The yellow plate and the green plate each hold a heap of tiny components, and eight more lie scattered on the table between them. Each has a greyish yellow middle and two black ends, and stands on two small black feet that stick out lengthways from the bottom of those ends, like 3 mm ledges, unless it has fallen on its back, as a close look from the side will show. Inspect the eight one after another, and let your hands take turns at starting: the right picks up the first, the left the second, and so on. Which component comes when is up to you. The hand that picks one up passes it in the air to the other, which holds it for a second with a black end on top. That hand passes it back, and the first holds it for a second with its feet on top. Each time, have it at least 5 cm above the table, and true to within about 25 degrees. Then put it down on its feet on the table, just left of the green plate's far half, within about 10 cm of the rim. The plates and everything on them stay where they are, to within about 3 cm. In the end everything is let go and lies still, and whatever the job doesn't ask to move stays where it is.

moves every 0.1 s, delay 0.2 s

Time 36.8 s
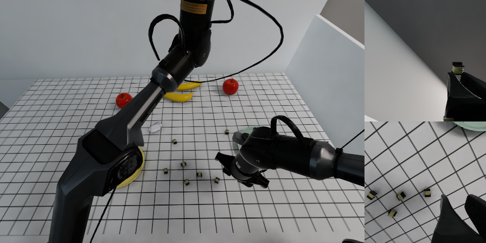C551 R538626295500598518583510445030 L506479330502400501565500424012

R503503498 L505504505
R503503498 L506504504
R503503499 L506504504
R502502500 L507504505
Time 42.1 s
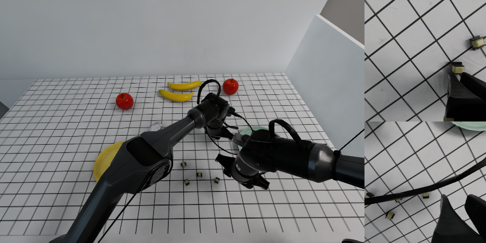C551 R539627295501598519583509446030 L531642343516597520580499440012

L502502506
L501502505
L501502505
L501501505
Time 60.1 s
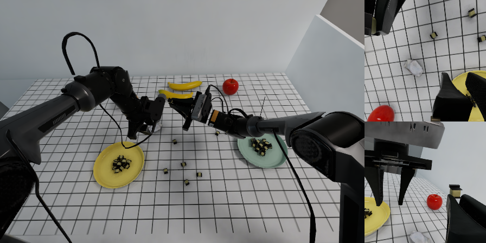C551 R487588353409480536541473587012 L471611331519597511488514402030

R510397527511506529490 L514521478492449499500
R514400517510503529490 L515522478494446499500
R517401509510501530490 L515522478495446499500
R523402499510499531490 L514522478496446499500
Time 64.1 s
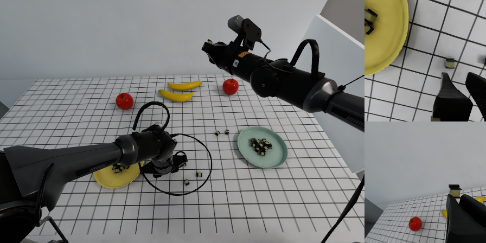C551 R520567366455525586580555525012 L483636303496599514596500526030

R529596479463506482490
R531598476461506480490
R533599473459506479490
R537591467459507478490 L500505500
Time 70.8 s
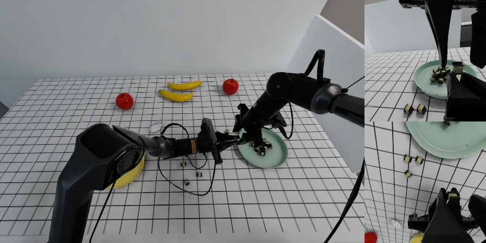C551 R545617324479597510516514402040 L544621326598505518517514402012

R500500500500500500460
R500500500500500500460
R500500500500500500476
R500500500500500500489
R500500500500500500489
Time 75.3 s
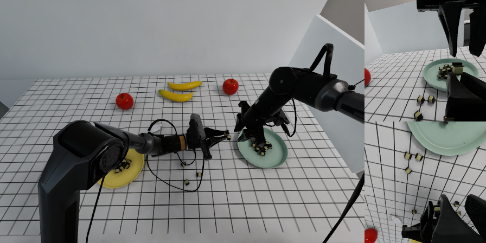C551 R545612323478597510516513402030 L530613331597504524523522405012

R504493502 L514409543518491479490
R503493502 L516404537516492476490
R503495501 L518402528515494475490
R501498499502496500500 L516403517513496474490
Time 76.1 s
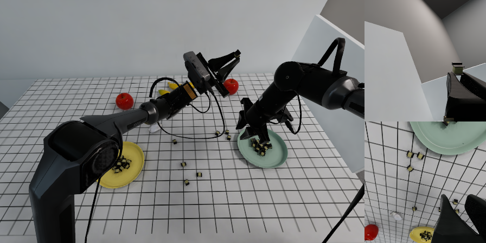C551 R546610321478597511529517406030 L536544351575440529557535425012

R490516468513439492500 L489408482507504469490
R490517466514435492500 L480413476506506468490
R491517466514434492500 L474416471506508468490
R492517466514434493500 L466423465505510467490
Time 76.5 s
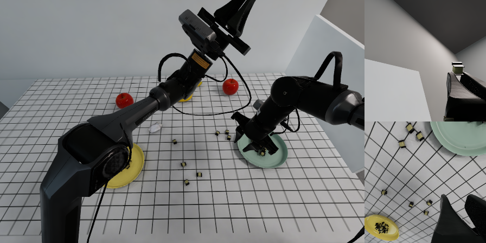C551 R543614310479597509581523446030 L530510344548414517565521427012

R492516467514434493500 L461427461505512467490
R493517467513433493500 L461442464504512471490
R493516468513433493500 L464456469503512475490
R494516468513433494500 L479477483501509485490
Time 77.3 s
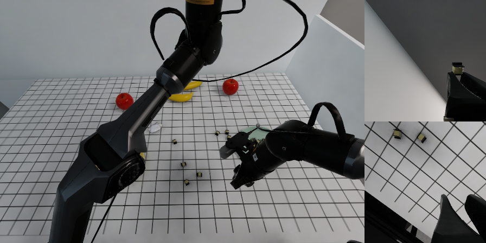C551 R539623289481598504566510575030 L508477324498400501558499419012

R498513477509449496500 L512507506497502503490
R498509485506465498500 L512506506497502503490
R498507491504477499500 L512506506497502503490
R499504496503488499500 L511506506498502503490
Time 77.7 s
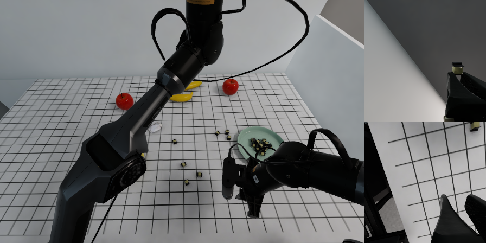C551 R538626281483599502511500599030 L509478324498400501557498418012

R499503498502494500500 L509505506498501503490
R500503498501496500500 L506503505
R500504498501497500500 L503500501
R500504498
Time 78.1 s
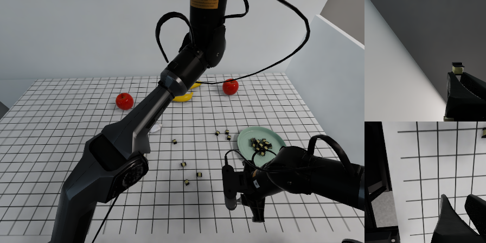C551 R538626280483599502506499600030 L511479326500400503556498417012

R499503499
hold
hold
hold
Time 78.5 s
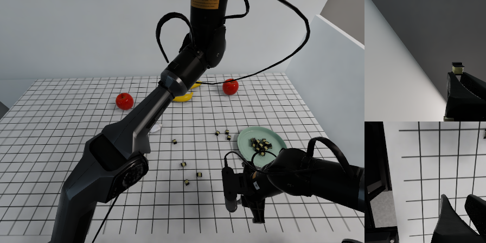C551 R537627280483599503504498600030 L511479326500400504556497417012

hold
L504499503498500502490
L508499506496500504490
L527506521486501514490
L544513534477501524490
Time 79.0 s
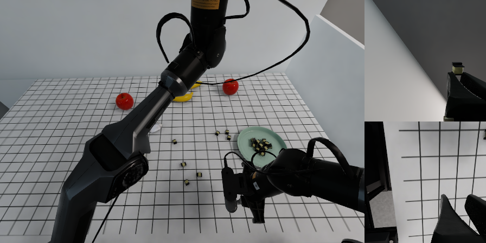C551 R537627280483599503504498600030 L514480329505400508556496417012

L555531540469502532490
L559546542465502536490
L553564534465502538490
L547576527466502538490
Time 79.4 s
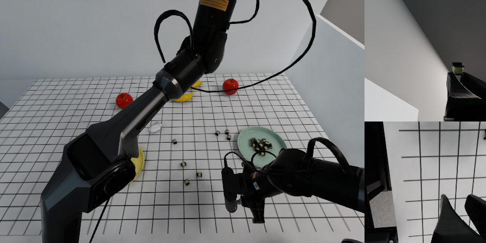C551 R537627280483599503504498600030 L531492342539418541557486419012

L536585517468502536490
L529589510470502534490
L522592503471502533490
L517594499472502532490
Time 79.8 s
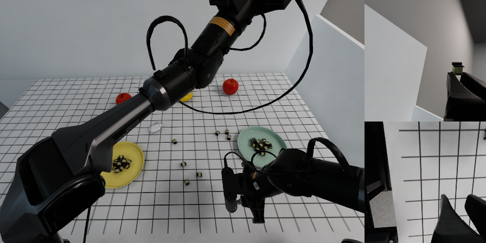C551 R537627280483599503504498600030 L543519349565458563562481424012

L512595494473502531490
L508595492474502530490
L505595489475502530490
L504595488476502531490
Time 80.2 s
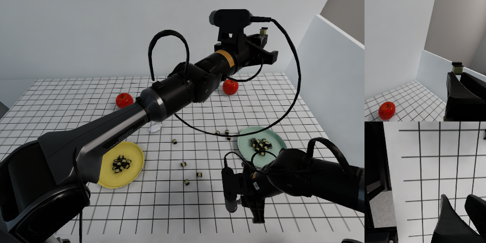C551 R537627280483599503504498600030 L548557347573514567568481430012

L504600488475502532490
L504601488475502532490
L503597487476502532490
L501594485476502531490
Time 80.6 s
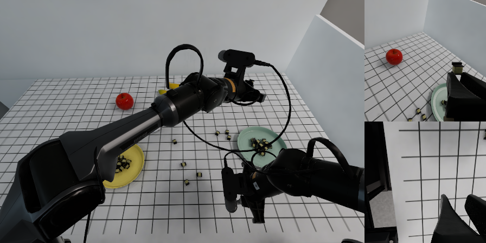C551 R537627280483599503504498600030 L548587343562554556573485433012

L495591481477502531490
L489589477477502532490
L486578478481502527490
L486569479484502522490
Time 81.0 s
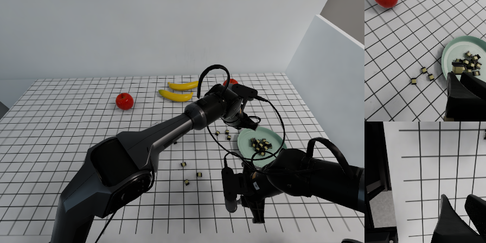C551 R537627280483599503504498600030 L546620336536587534576494435012

L492551489491502513490
L499537496496501506490
L504519502
L506508504
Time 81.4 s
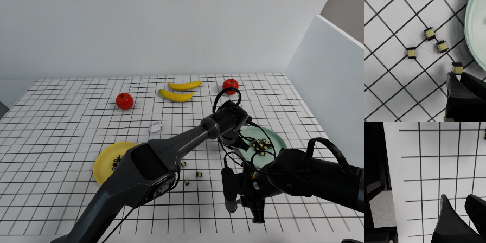C551 R537627280483599503504498600030 L541642330515597518576500435012

L507502505503501498490
L507501505503501498490
L507501505502501497490
L507502505502501497490
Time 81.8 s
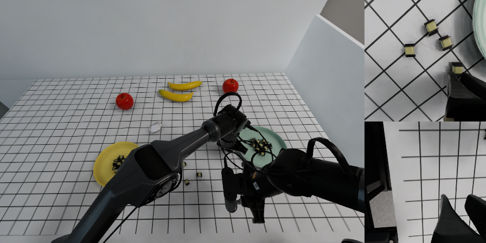C551 R537627280483599503504498600030 L541643330515597518576501435012

L507502505502501497490
L506501505502501497490
L505501504
L503501502
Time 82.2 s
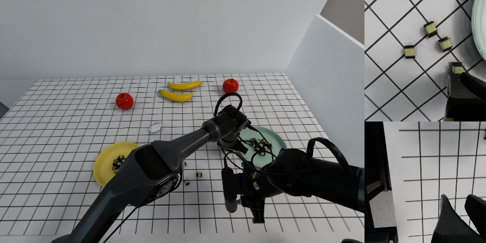C551 R537627280483599503504498600030 L542643330516597519576500435012

L501501501
hold
hold
hold
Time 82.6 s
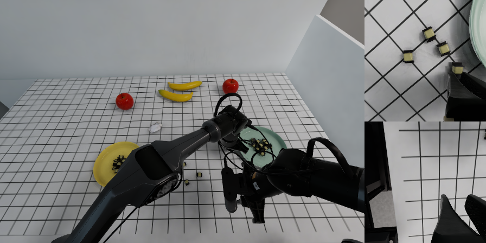C551 R537627280483599503504498600030 L543643331517596520575500434012

hold
L499501500500500501514
L499501500500500501513
L499501500500500501509
hold
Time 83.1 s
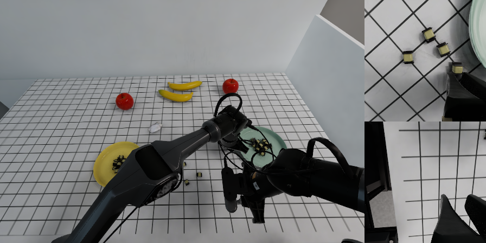C551 R537627280483599503504498600030 L543643331518596520575500434023

hold
hold
L499495500
L499489499
R498500503 L487470503498491498500
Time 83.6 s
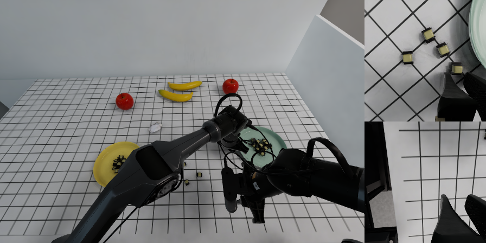C551 R537627280483599503504498600030 L543643331517596520575500434023

R495501506499500499500 L476450508497483495500
R482505519498500499500 L455443512493468492507
R469507532498501498500 L438445514490455490507
R458511543 L427455506487448489500
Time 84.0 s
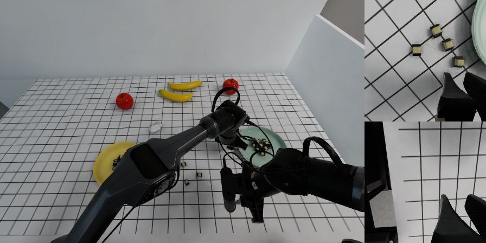C551 R536628281485599501504500600030 L536633333516597519584497445027

R453513548 L425463498485445490500
R458514545 L428466491486444489500
R463513540 L431467487487444488500
R476508527 L433468486489443487500
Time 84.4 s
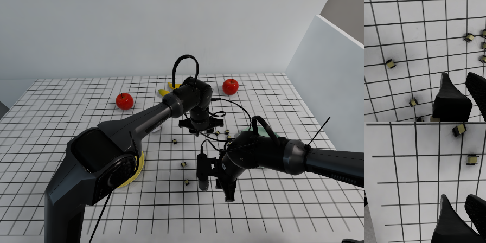C551 R521634295487599499503501600030 L510622333514598513599485505030

R486503517 L434469487491442487500
R495499509 L435470489492441486500
R499497506 L436471489493442486500
R500497504 L446475490495448487500
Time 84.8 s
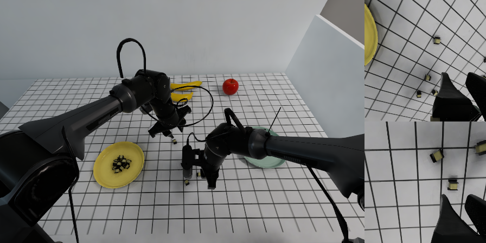C551 R515637302487599500503501600030 L483612327518598512567479571030

R500497504 L455479490496455488500
R501496503 L472485493498469491500
R501496503 L484489496500481493500
R501497503 L494492498501491496500
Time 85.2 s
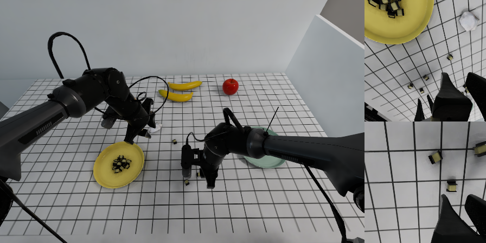C551 R515637302486599500504501600030 L469606324521597516525479595030

R500497502 L499494499502496497500
R500498501 L501495500502497498500
L501495500502498498500
L501495500
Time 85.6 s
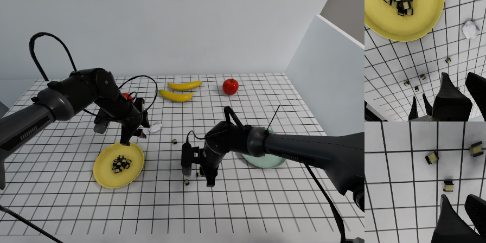C551 R515637303486599500504500600030 L468606323521596517521479595030

L501495499
L501496500
L500498500
hold
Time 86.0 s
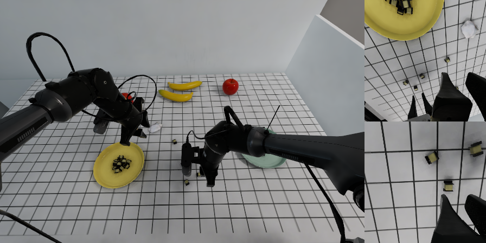C551 R515637303486599500504501600030 L468605323522596518520477595030

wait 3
R500504499501502501500
R500509499501505501500
R501516498500505500500
R501522498500504500500
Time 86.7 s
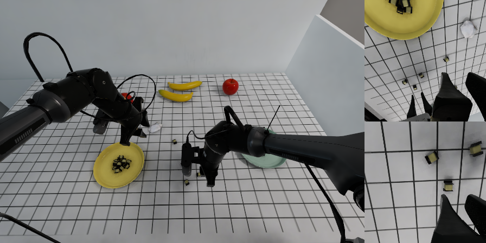C551 R515637303486599500505500600030 L468605323523596518519477595030

R501521498
R502518497
R502513497
R502510497
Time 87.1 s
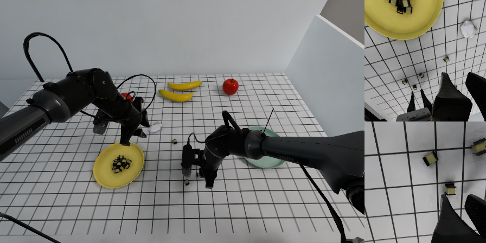C551 R515641303485599502508500600030 L468605323523596518519477595030

R502508496
R502508496
R502508496
R501506497
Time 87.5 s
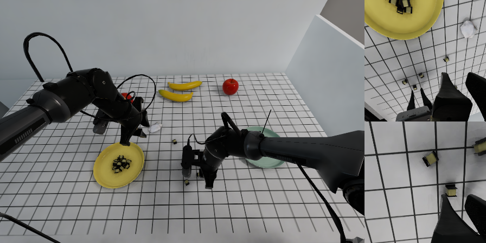C551 R515642303485599502509500600030 L468605323523596518519477595030

R501503498
R500501500
hold
hold
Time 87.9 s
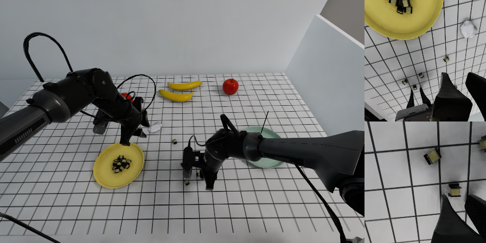C551 R515644303486599501509500600030 L468605323523596518519477595030

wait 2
R500500500500500500470
R500500500500500500470
R500500500500500500486
R500500500500500500489
R500500500500500500489
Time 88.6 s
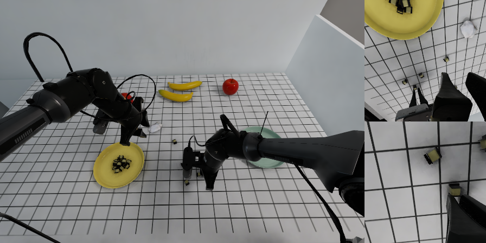C551 R515644303486599501509500600012 L468605323523596518519477595030

R499500500500500500489
R500494500
R500488500
R489474510510501506490
R478460522520501512490
R464461534528502522490
R455470541532502530490
R450478541528501536490
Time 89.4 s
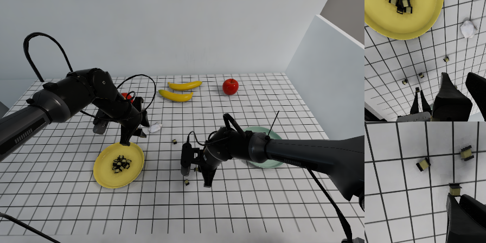C551 R510635308476595518511485598012 L468605323523596518519477595030

R448478539524499540490
R447477536517496543490
R448478532509494546490
R450478525502488548490
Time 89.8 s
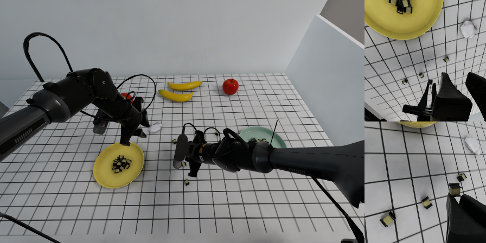C551 R493629322441569543523464590012 L468605323523596518519477595030

R451476522499485550490
R457473518497483547490 L501502503498500501510
R465473513497481542490 L502505506497500501510
R478478508498486529490 L505515513493500502505
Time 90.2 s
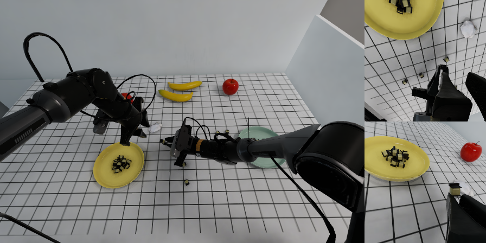C551 R477626329410529531526478594012 L468605323523596519519477595035

R488483505500491518490 L507524518489501503500
R495488503501496509490 L507530514491501503500
R499490504502498505490 L506532507494501502500
R500491504501500503490 L504522503497501501500
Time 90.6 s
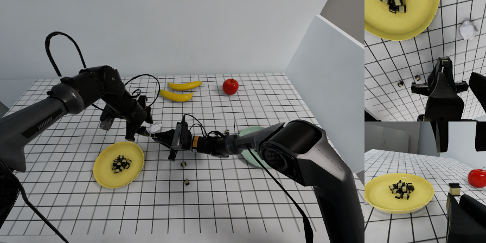C551 R471622330402506519518487598012 L470612329521597511519485597040

R501492505 L504515501
R501493505 L504509500
R501493505 L504507499
R501493504 L503506498
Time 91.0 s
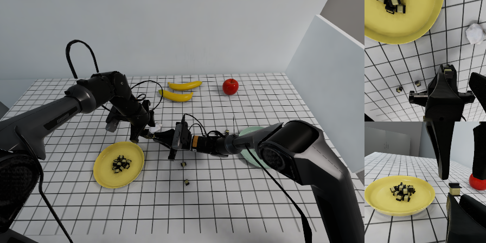C551 R471622330402505518518487598012 L470616330521597510519486597040

R500495503 L503506498
R500497502 L503505498
R500497501 L503505498
R500498501 L503504498
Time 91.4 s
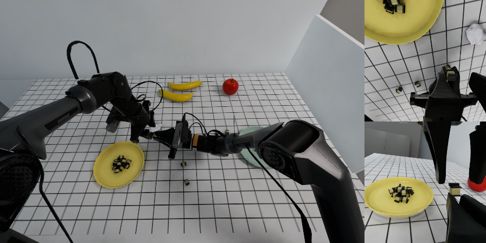C551 R471621331402504519518487598012 L470616330521597510519486597040

L502502499
hold
hold
hold
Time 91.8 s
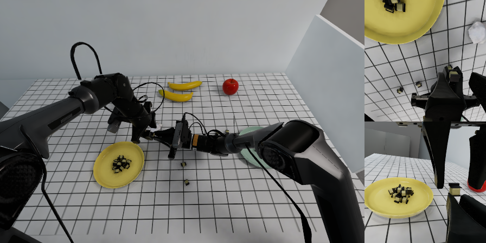C551 R471621331402504519518487598012 L471617330520597509520487597040

hold
L500500500500500500460
L500500500500500500460
L500500500500500500476
L500500500500500500489
